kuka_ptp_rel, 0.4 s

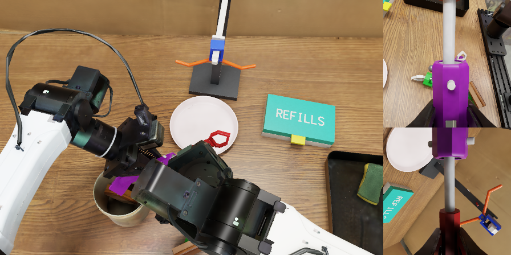R joints 65 80 84 -67 47 -72, 245 -28 304, 81 -1 -59, 48 58 65, 15. L joints -13 89 79 -78 53 69, 239 56 238, -16 -78 -60, -97 3 22, 24. Camera -2 -2 867, 46 -1 -89, 1 -100 1

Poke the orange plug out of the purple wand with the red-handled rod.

R: PTP_REL {A1 1.10, A2 1.24, A3 -0.37, A4 0.77, A5 0.69, A6 1.35}
R: GRIP(0.0)
L: PTP_REL {A1 0.12, A2 0.23, A3 0.10, A4 -0.07, A5 -0.01, A6 0.19}
L: GRIP(0.0)
